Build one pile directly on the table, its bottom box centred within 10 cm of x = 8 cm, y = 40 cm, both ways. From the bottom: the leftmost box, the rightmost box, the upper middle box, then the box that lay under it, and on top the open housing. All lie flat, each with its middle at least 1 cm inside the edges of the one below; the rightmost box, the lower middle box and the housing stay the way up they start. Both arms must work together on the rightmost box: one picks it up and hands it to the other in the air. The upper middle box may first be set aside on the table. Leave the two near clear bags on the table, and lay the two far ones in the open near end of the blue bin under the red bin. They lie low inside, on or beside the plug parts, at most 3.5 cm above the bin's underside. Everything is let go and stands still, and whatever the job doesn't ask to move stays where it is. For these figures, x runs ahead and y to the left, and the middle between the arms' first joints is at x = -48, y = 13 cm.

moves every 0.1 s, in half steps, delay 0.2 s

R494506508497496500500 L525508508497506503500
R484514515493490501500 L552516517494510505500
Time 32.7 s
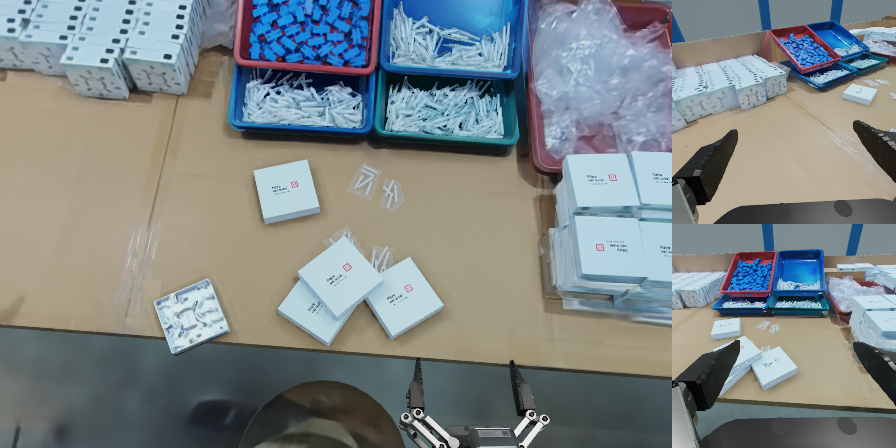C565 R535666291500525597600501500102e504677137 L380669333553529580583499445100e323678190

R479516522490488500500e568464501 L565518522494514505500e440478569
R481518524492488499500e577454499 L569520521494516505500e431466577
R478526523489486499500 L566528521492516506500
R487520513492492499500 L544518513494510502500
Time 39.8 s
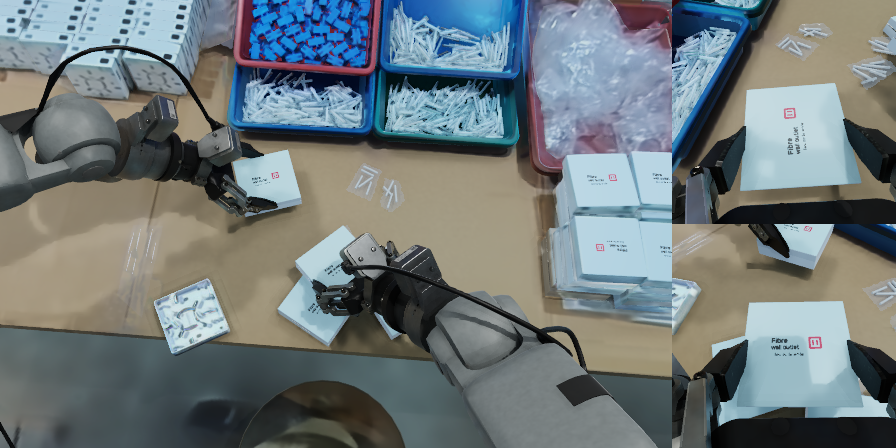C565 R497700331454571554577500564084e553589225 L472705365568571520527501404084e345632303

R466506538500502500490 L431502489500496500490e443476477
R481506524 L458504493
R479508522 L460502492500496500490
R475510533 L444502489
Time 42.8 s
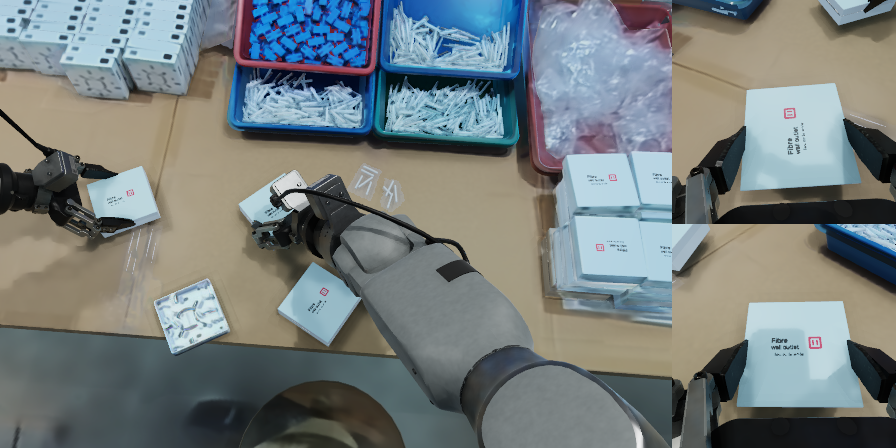C565 R475709356455571554577500563084e539598252 L420709359565571528540500408084e308625278

hold
R500508500 L500508500
R500516500 L500516500
R500520500 L498522501
R501522502 L498522504
R503514500502502499517 L499512506501498502518
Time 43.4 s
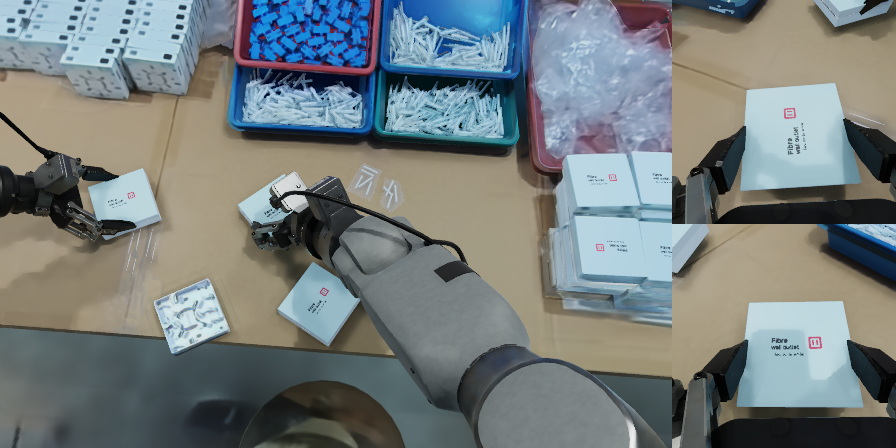C565 R475711357455571555578500563084e539599252 L420710358565570528540500408084e308625278

R502506499500502500517 L500506503501498502518
R499502496500500500515 L503502500500500500515
R500502497500500500506 L502502499500500500506
R500502497
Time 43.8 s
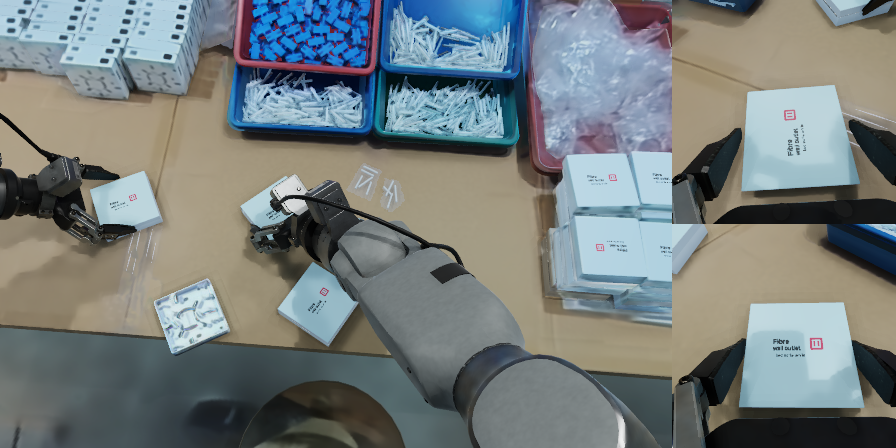C565 R475713357456570556578500562095e539600253 L420712359565571529540501409097e309626279

R501502494
R502502496
R503474495 L504476499
R508446494 L506452498500502500500
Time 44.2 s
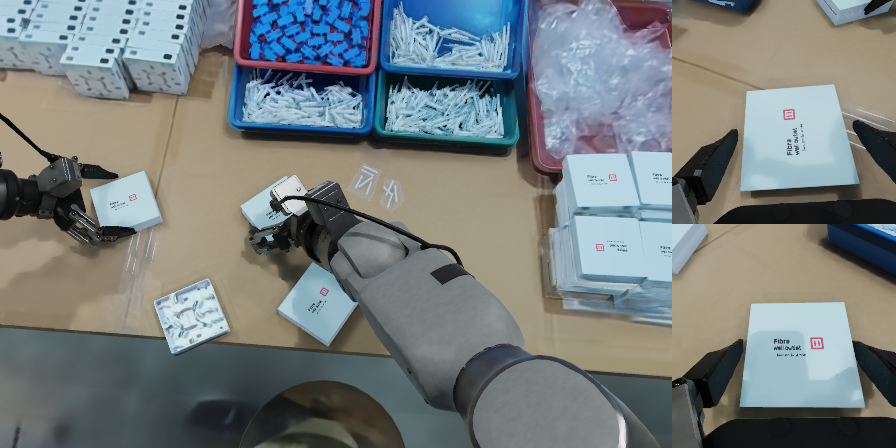C565 R475713357456570556578500562098e539600252 L420713359565571529540501409100e309626279

R527446483 L523440494500510497500
R546466468500502500500 L538448487502518499500
R557482456500504500500 L546456483500520500500
R554484456500504500500 L548464486500520500500
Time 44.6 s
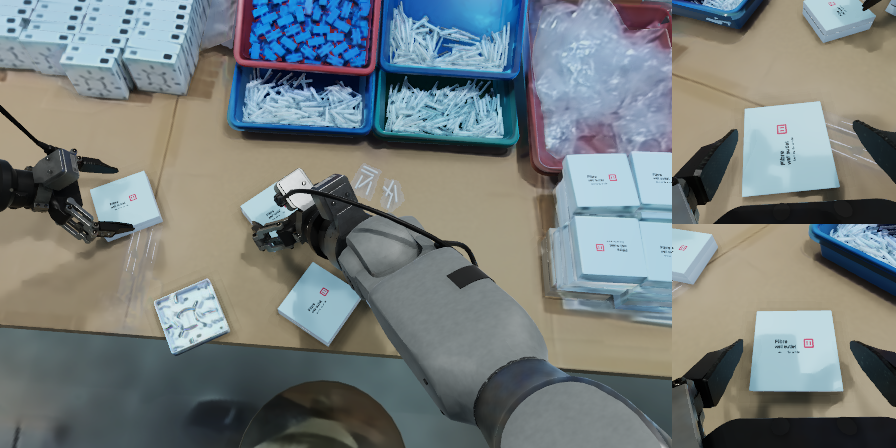C565 R479705354456570556578500562098e542596247 L423705356566571525535500407100e309624279

R553490454500504500500 L545472489503520500500
R556494454500504500500e536502437 L544476487502520499500
R536496471e524506457 L526484494500512500500
R534494472500504500500 L526486494501512502500
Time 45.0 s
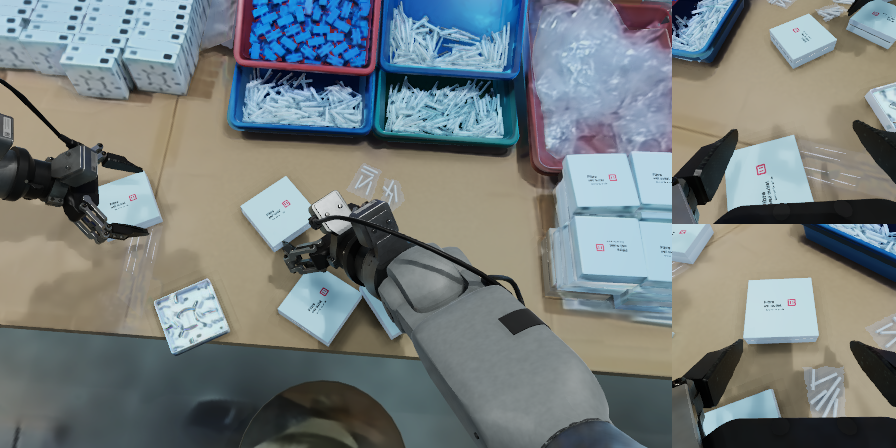C565 R491703345458571557580500560098e549593236 L433699352569571514520500402100e313623284

R542490463 L537482488500518500500
R559494455500506500500 L549478484500522500500
R537496472 L527486496502512499500
R534496472 L526484494502512499500
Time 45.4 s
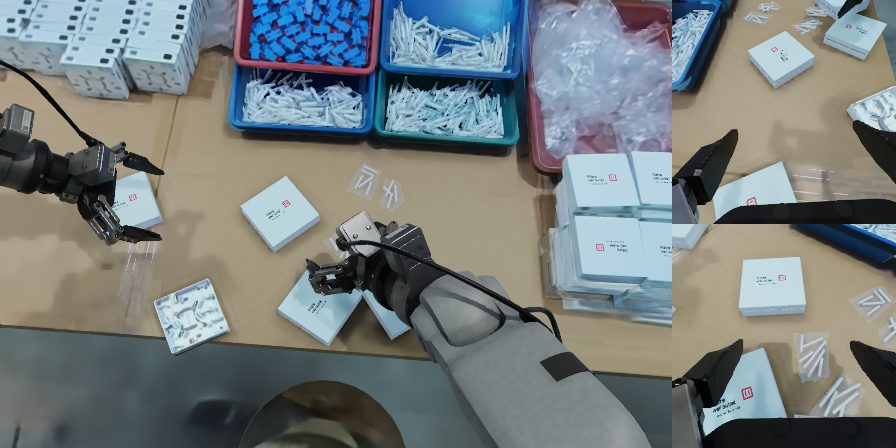C565 R501702337460571558582500557098e555594225 L442695348570571504506500400100e319622289

R545494463500502500500 L535484486500518500500
R563494457500506500500 L549476484500522500500
R536496471 L529484494501512502500
R535494474500504500500 L526486497503512500500
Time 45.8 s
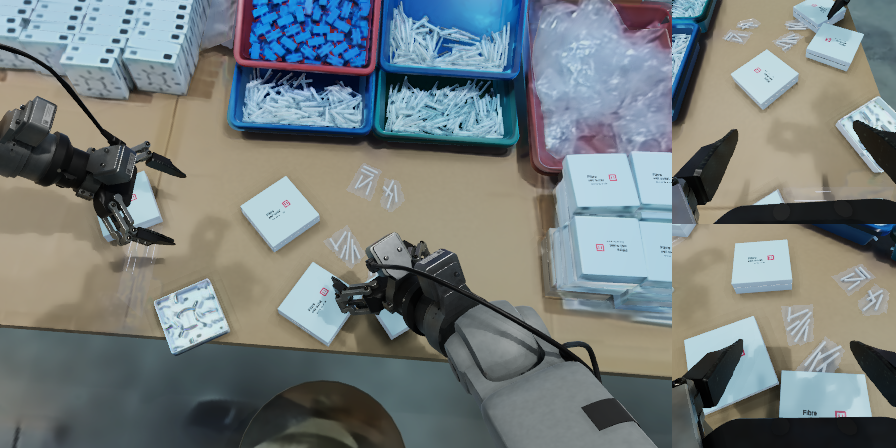C565 R509702330460571559583500556098e558594216 L449692345571570496495500400100e324621293

R540494467 L531486490500516500500e532504520
R546496468e514520442 L535484489500516500500e533506522
R535494474500504500500e511520450 L529484494500512500500
R524492488 L517490499500506500500
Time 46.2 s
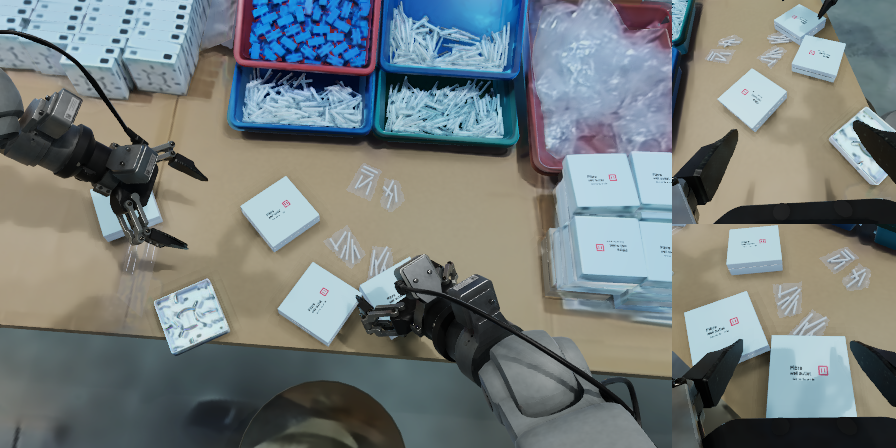C565 R517702323461571559584500555098e560595207 L455689342570571488483500401100e330620298

R515494490 L514490501502506499500
R515496487 L513492500502506499500
R518496488 L513492500500504500500
R516496492 L510492500500504500500
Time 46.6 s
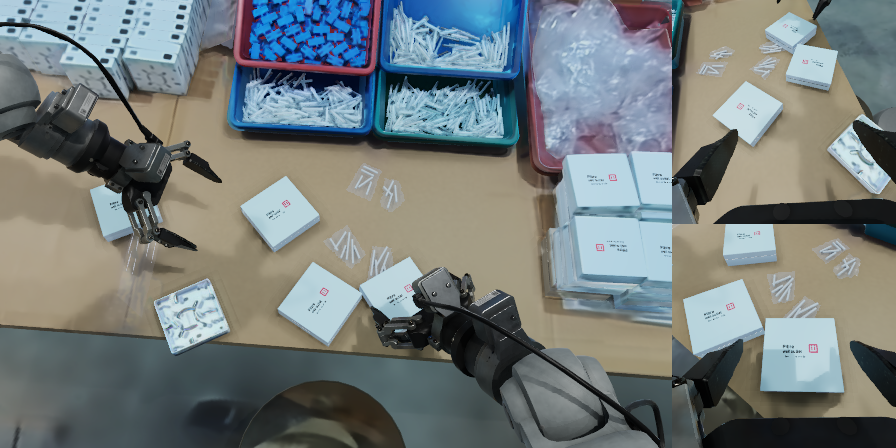C565 R522701320462571560585500553098e561598199 L460688340569571484477500403100e334620300

R515498493500502500500 L508492501
R515498493 L508494501500504500500
R515498493 L507494499500506500500
R513496494 L507494502
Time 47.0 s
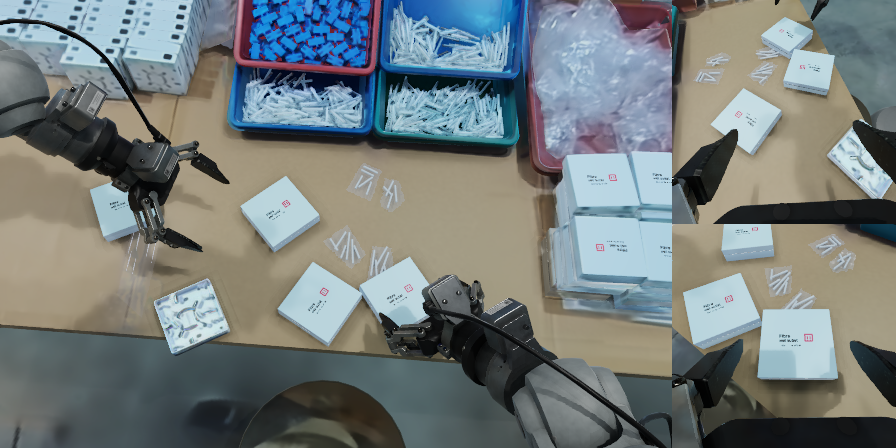C565 R525701318462571560585500553098e562599196 L462687339568571481474500404100e336620301

R510498497 L503496503
R506498501
R504498502
R504498502
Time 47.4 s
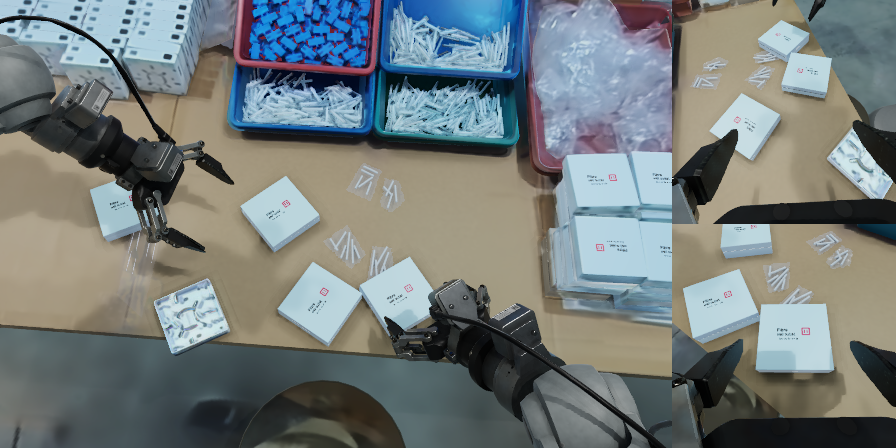C565 R526701317462571560585500553098e562599195 L463686339568570480472500404100e338620302

R504498502
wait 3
R495512504
R492526509
R488542510
R489548512500502500500
R492542506
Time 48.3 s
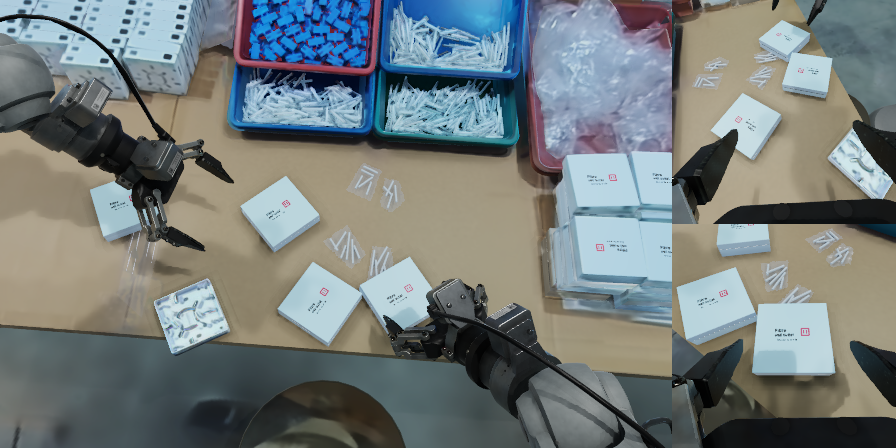C565 R525703318463571560585500553098e562599198 L463686339568571480472500404100e338620302

R494532502
R497522503
R497520503
R498512501
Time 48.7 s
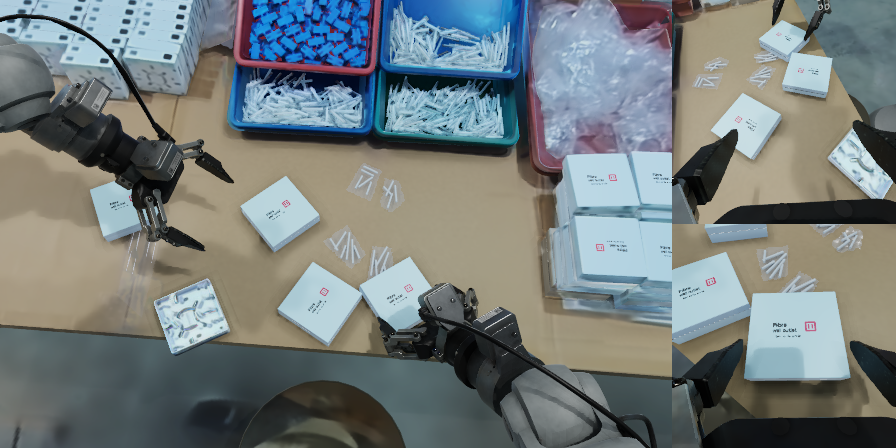C565 R524711319463571561586500552098e561600204 L463686339568571480472500404100e338620302

R498506501
R497502503500500500460
R497502503500500500460
R498500501500498500460
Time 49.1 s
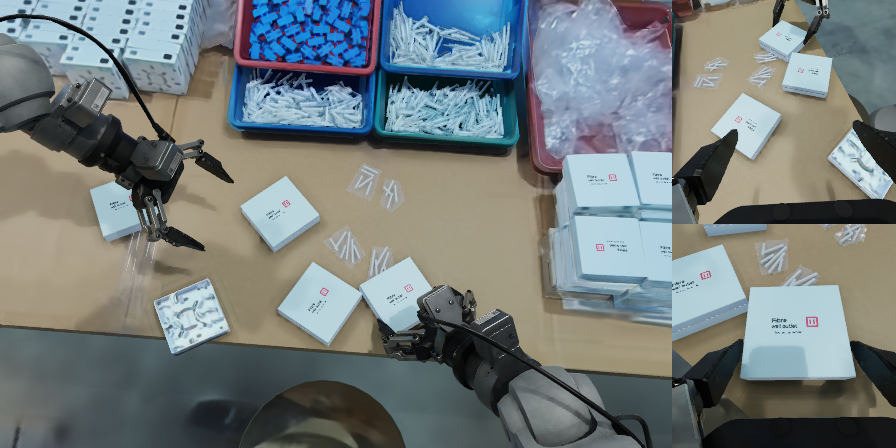C565 R524713319463571560586500552090e561601205 L463686339568571480472500404100e338620302

R498500501500498500460
R498500501500500500460
R497500500500500500460
R497476500
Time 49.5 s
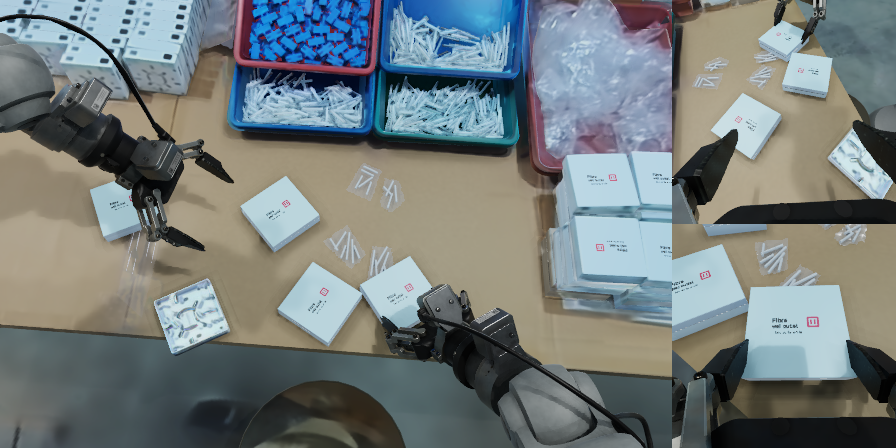C565 R524713320463571560585500552084e561600205 L463686339568571480472500404100e338620302

R497452500
R489418506503496500490
R479404509503492500490
R454430520503482500490
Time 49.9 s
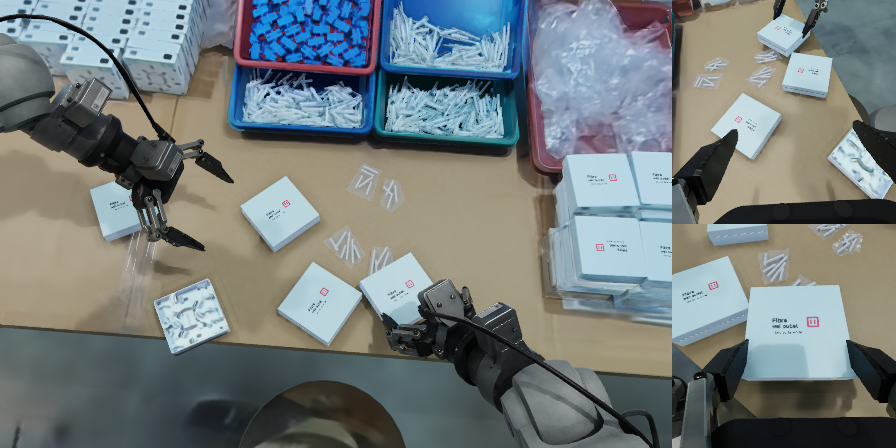C565 R524707319463571560585500552084e561599203 L463686339568571480472500404100e338620302

R438466525503474500490
R448490519500478500490e492492548
R453498518500480500490e492498548
R441500523500476500490
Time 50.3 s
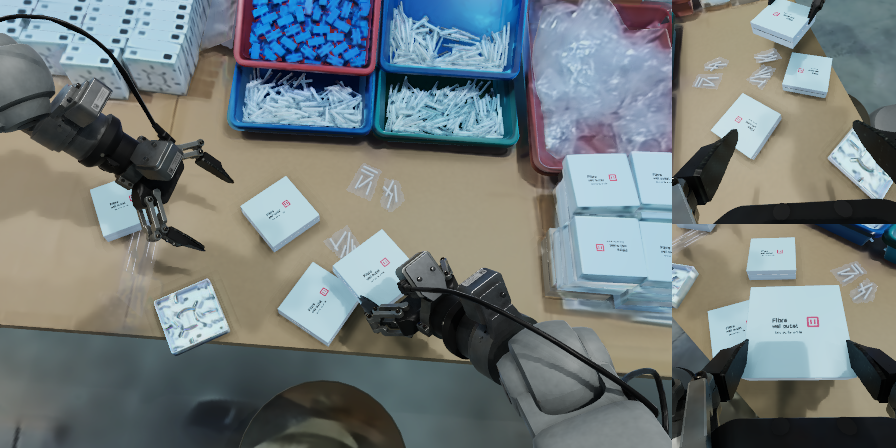C565 R514695323455570555577500564084e560594206 L463686339568571480472500404100e338620302

R447498520500478500490
R451500519500478500490
R444500523500476500490
R450498521502480499490
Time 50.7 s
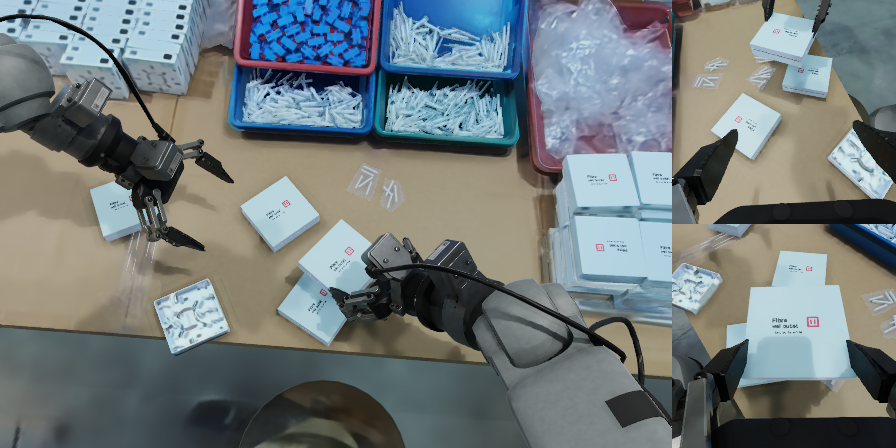C565 R502695326446570546566500576084e557593217 L463686339568571480472500404100e338620302

R451498522502480499490
R442500521499474498490
R450498521500478500490
R458498521502482499490e480510542
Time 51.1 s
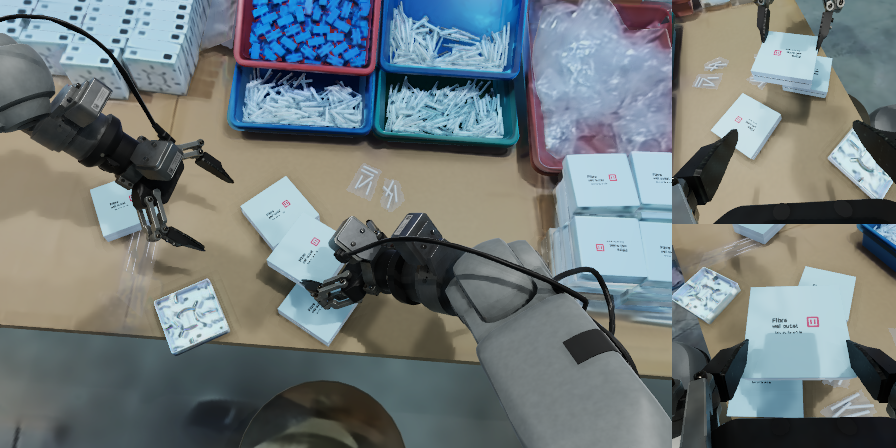C565 R488695330438571534549501587084e552593230 L463686339568571480472500404100e338620302

R463502518500484500490
R460498517500484500490
R473498514500488500490
R483498511500492500490
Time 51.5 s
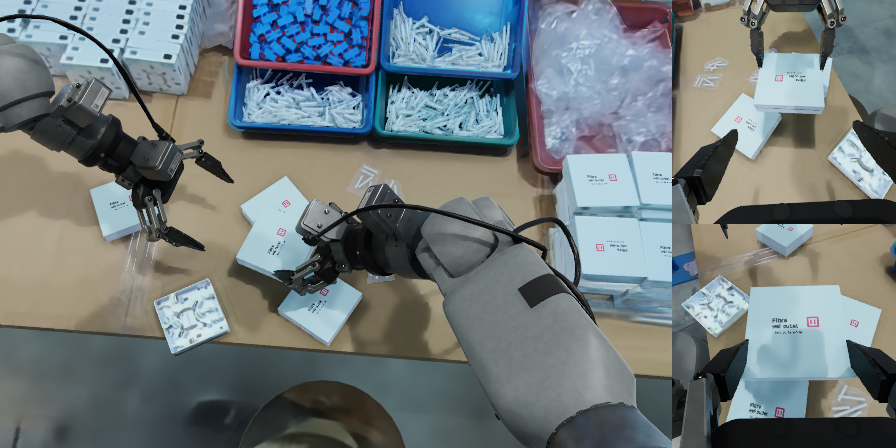C565 R479695333434571526538500593084e548594239 L463686339568571480472500404100e338620302

R486500509500494500490
R485500507502494499490
R485498507502494499490
R487498506500494500490
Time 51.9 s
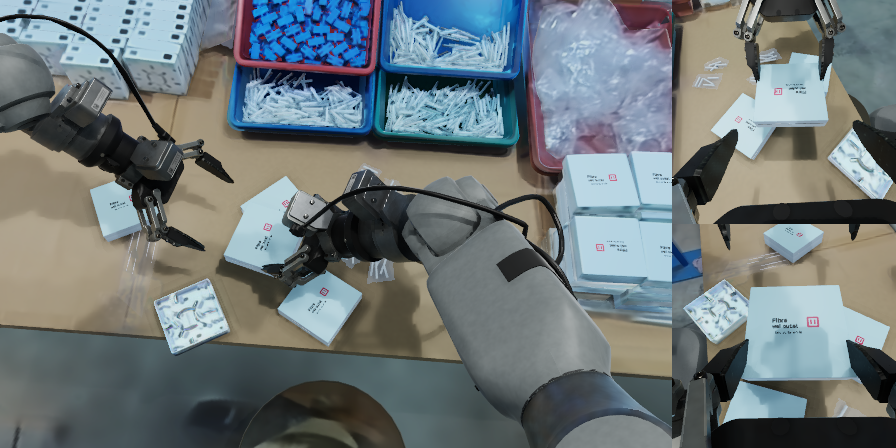C565 R476695335433571523533500594084e545594243 L463686339568571480472500404100e338620302

R488498507500494500490
R488498507500494500490
R489498506
R495500504
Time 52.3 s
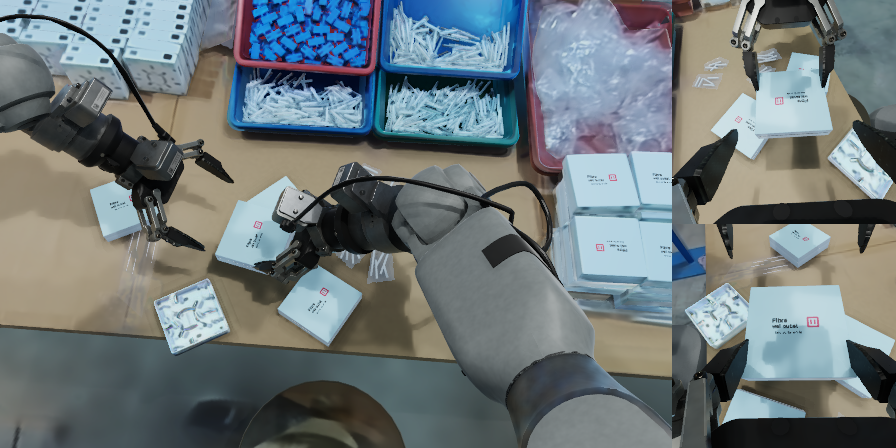C565 R473695336432571520528500596084e543595246 L463686339568571480472500404100e338620302

hold
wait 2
L510510497
L519518495
L522526489
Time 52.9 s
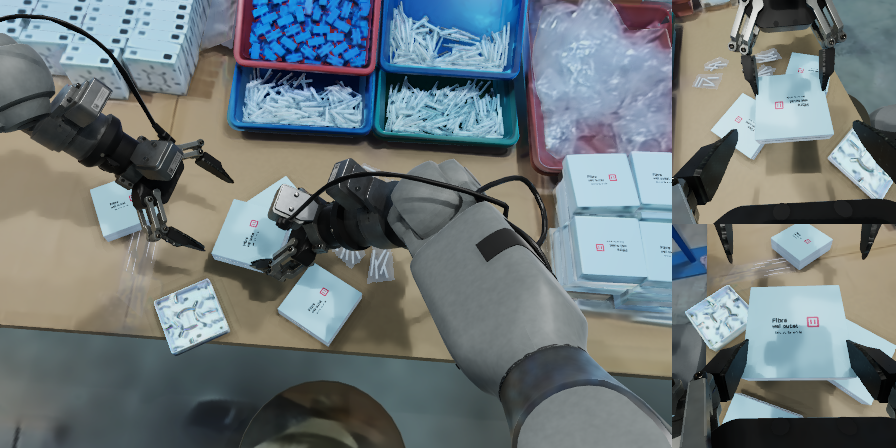C565 R472695336432571519528500596084e542595247 L463686339568571481472500404100e338620302

L516526492
L512524493
L509516495
L506514495
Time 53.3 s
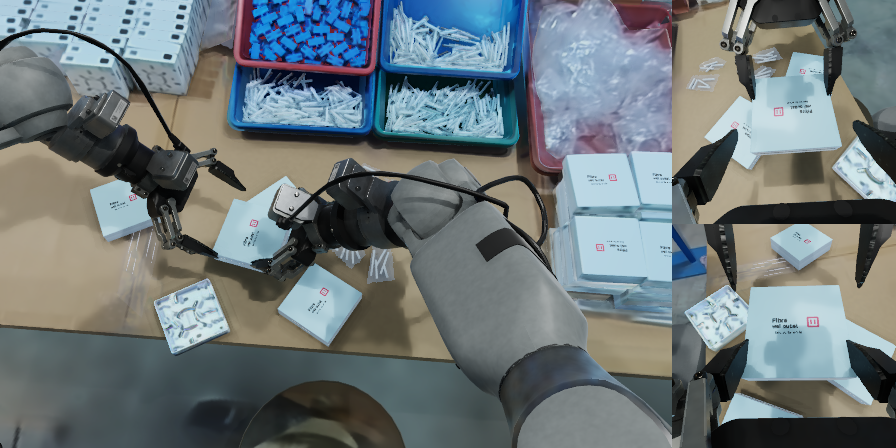C565 R472695336432571519528500596084e542595247 L467690338568571481472500404100e340622303

L506514498
L506514498
L506516498
L504516499
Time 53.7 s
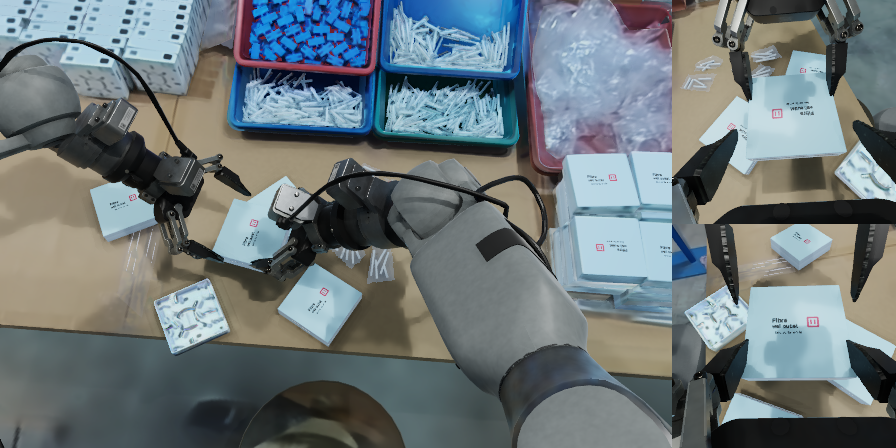C565 R472695336432571519528500596084e542595247 L468692337568571480472500404100e342623304

L502512499
L502508499
L502504499
L500504497500498500460
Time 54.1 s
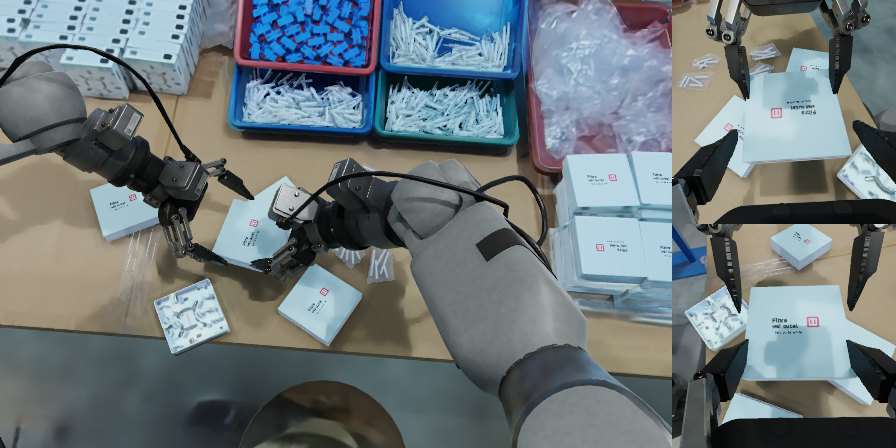C565 R472695336432571519528500596084e542595247 L469694337568571480472500404100e342624304

L500504500500498500460
L499502496500500500460
L500502497500502500460
L500502497500502500460
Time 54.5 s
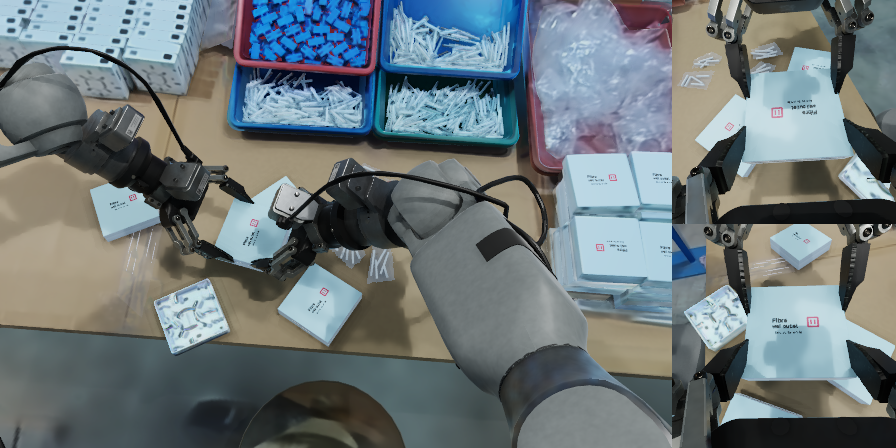C565 R472695336432571520528500596084e542595247 L469695337568571481473500404084e342624304

L500502497500500500460
hold
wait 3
R500500500500500500517
R500500500500500500517
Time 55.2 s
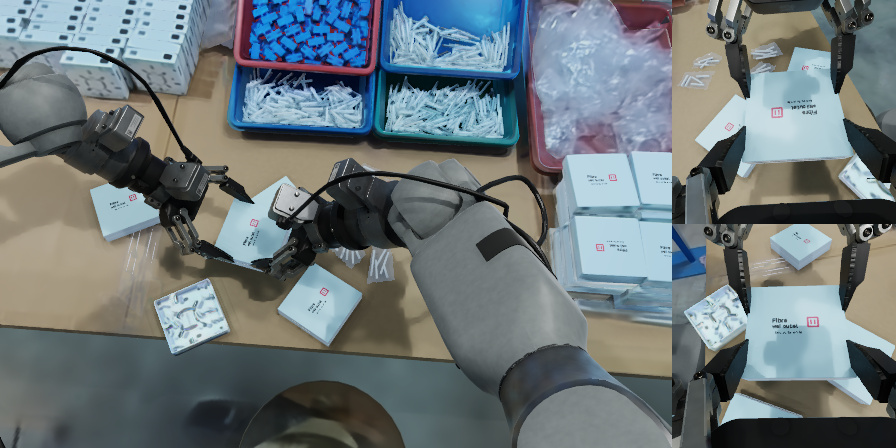C565 R472695336432571520528500596084e542595247 L469695337568571481473500404084e342624304

R500498500501500502514
R502500499500500500506 L500496503
L500496503
L500496503
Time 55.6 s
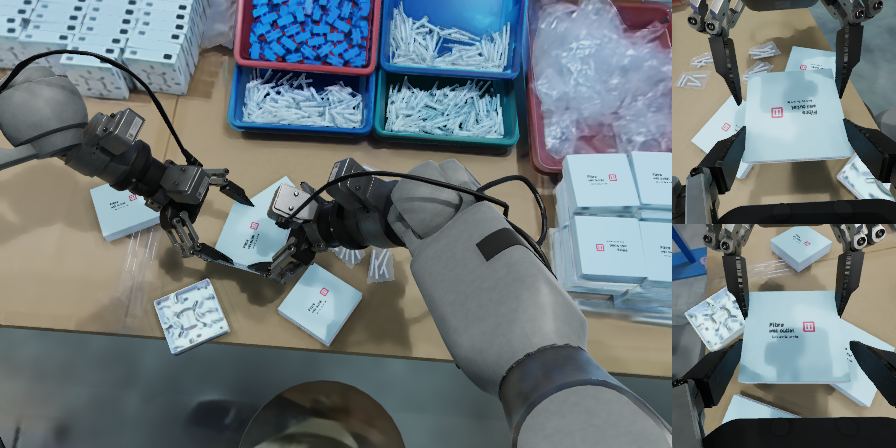C565 R472694336432570520528500596097e542595247 L469695336568571481473500404084e342624304

L500498503
R526486494 L487498506
R551470489500504500500 L476498509
R569472508500522497500 L460500514500496500490
R568486517499534496500 L450504518500494500490
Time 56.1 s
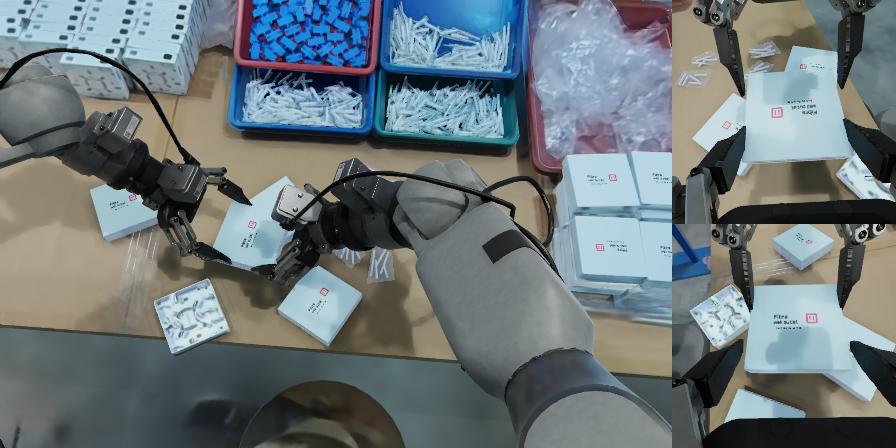C565 R475693335432571519528501596098e543594245 L468695337568571481473500404084e341624303

R552500519499536496500 L443508518500486500490
R542510523497536497500 L443510518500482500490
R535512521497536497500 L446512513500480500490
R538514521496536495500 L450510515500480500490e448518465
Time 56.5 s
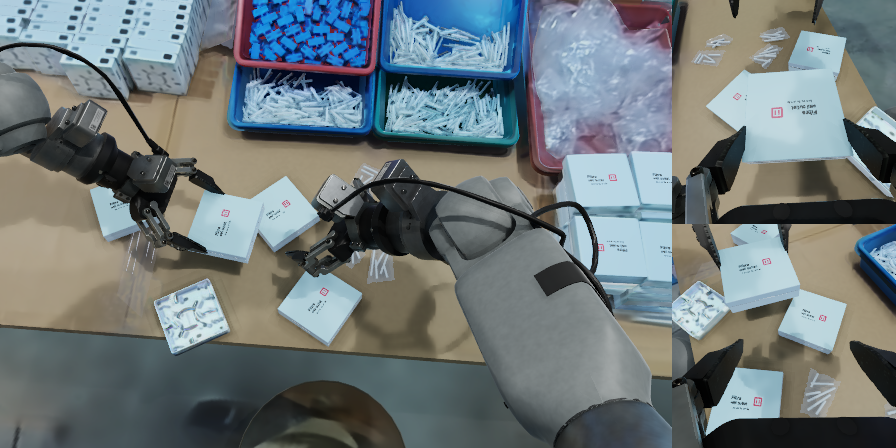C565 R488691340441573535550500586098e548592237 L457696342570571487481500402084e333624299

R536512522495536497500 L452508511500480500490e452518464
R536512525497536497500 L452508514500478500490
R537512524497536497500e510512487 L450508512499480498490
R535512523496536498500 L452510514499480498490
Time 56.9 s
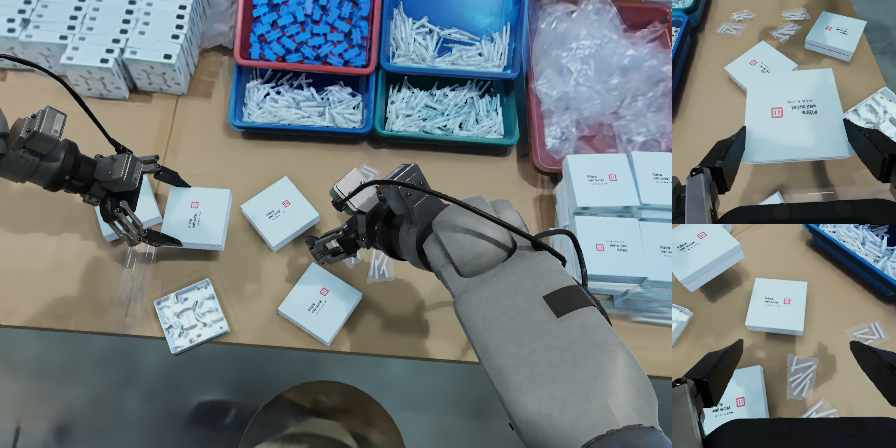C565 R497694346455575548573500569098e550591233 L446698346570571498497501400084e323626292

R533512525496536498477 L450510515500480500490
R533516522496536498477 L452510514500480500490
R533516522494534499482 L452510514500480500490
R533518522494534499494 L452510514500480500490
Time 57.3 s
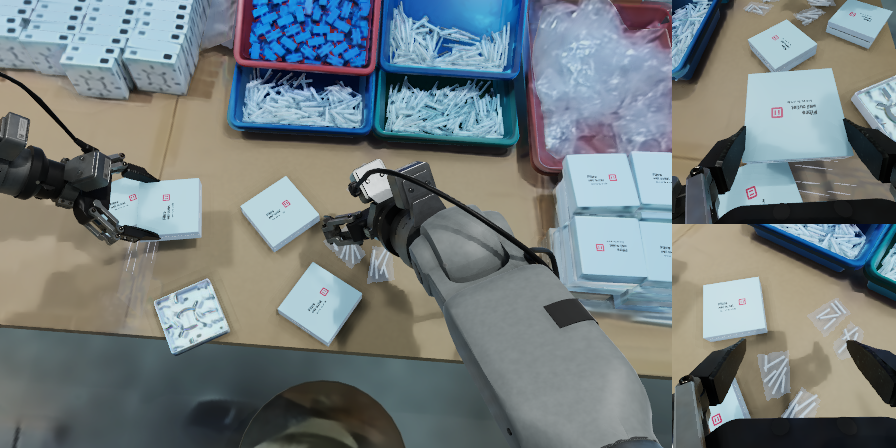C565 R506696352471577557589499545087e551593232 L436700350570571509512501401084e315626285

R536514528496536498500 L452508514500480500490
R533514525496532498500 L456508513500480500490
R518510516497520500500 L472506507499488498490
R519508513497518500500 L480506504499492498490
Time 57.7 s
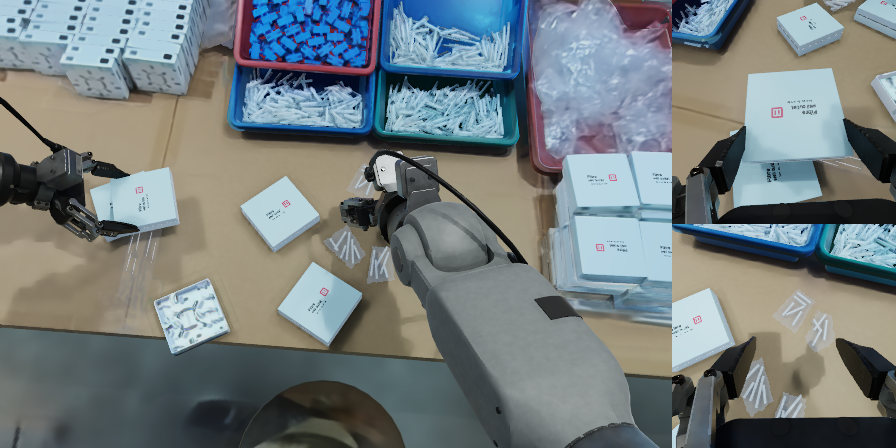C565 R514699356488579559598500520077e550595235 L425702354568571520527501404084e309626279

R521508514496520498500 L478504508500490500490
R517508514497516500500 L478504508500490500490
R513506513497514500500 L484502503500494500490
R512506508499510498500 L490502500
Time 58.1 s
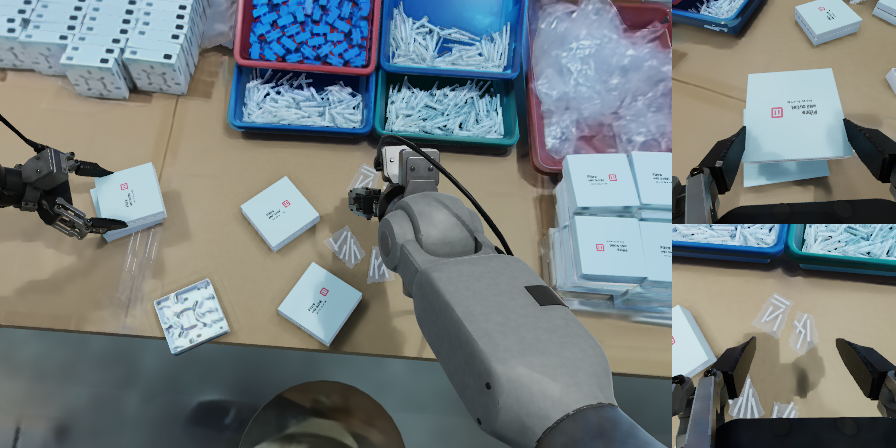C565 R519700359497581559600500505077e549596238 L420703355566571526536500407084e306625275

R505504509500506500500 L491502502500496500490
R509506508500510500500 L493502504
R512504508499512498500e489494514 L490502503500496500490
R509504508497510500500e487494516 L488502505500494500490
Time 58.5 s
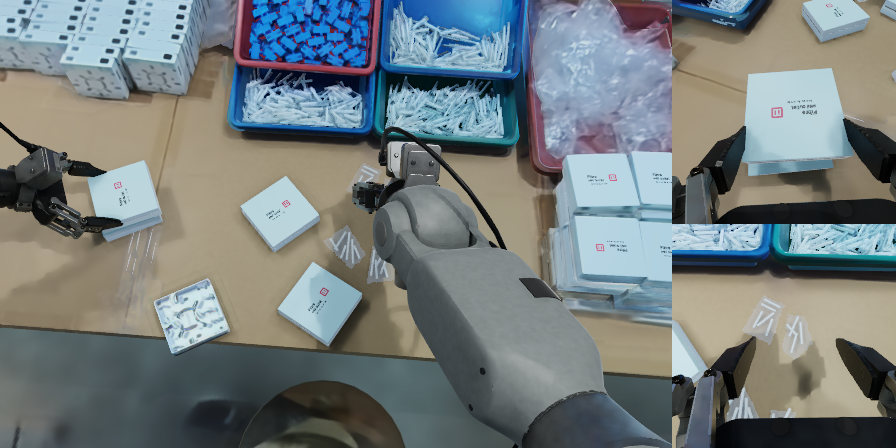C565 R521701361501581558600500498077e548596240 L418703356565571527538501407084e305625274

R510502510499506498500 L491502502
R508500506
hold
hold
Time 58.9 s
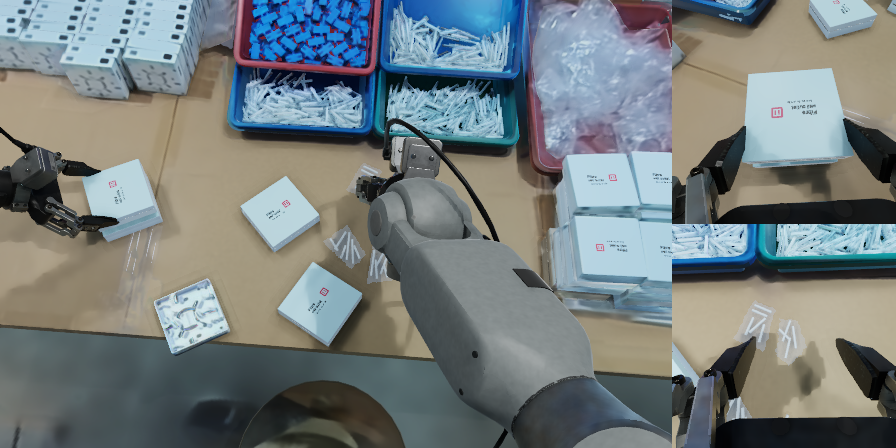C565 R523702362504582557600500492077e546596242 L416703357564571529540501409084e304625273

hold
L500508500
L500514500
L498520501
L498522501
L498516501500498500518
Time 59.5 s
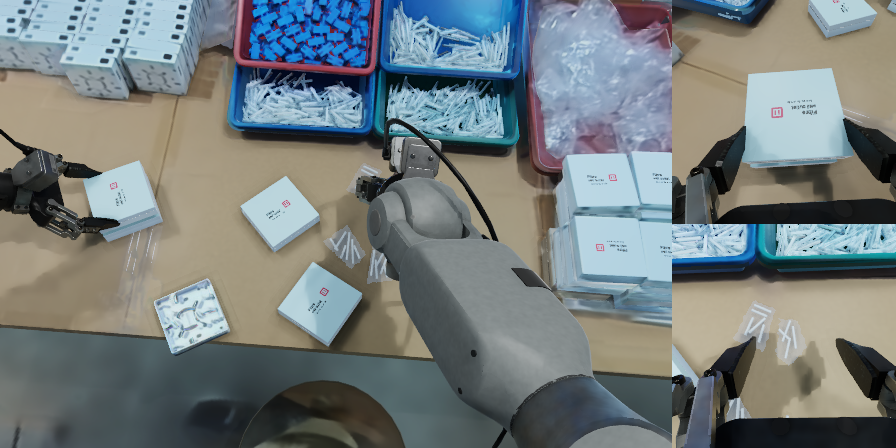C565 R523702362505582557600500492077e546596242 L416705356565570529540500409084e305626273

L498508501500498500518
L500504500500500500515
L502502499498500501506
hold
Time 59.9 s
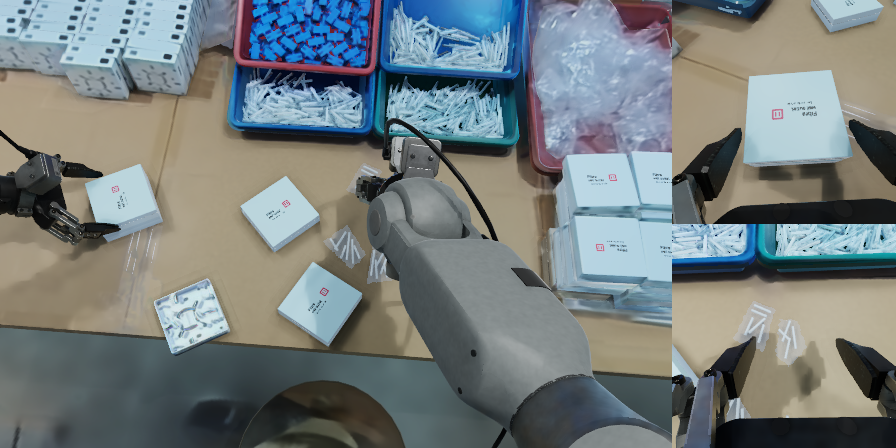C565 R523702362505582557600500492077e546596242 L416707357565570530541501409097e305626273

hold
hold
L503476500
L506452501
L536450499502496499500
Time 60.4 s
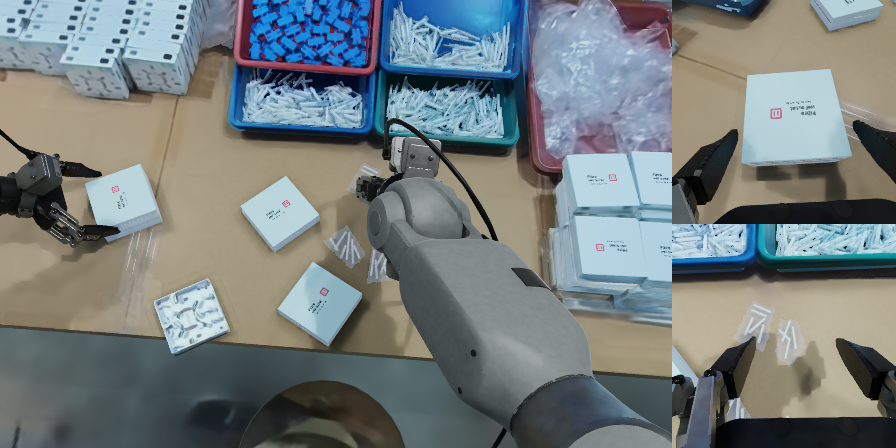C565 R523702362505582557600500492077e546596242 L416707356564571529541500409100e305626274

L561466499502494499500
L571478489502496499500
L569486493502494499500
L571494491500494500500
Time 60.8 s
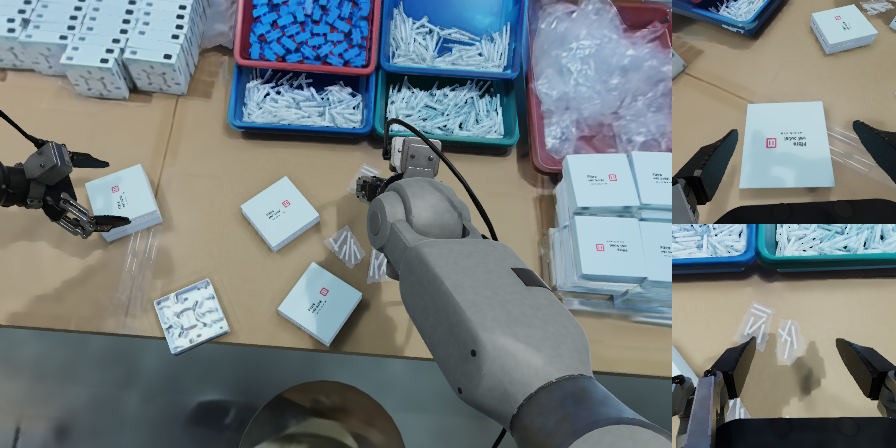C565 R523702362505582557600500492077e546596242 L425699357563571532546500411100e308626277

L575500488500496500500
L574502489500494500500
L572504490498494501500
L574502489499494498500e548502543
